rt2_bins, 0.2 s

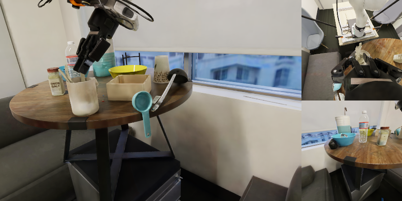R 362 -162 136, -60 15 -79, 24 97 0, 37. Camera 62 -610 226, 76 55 -36, 57 -82 -5

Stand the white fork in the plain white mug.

0 129 128 130 128 128 128 150
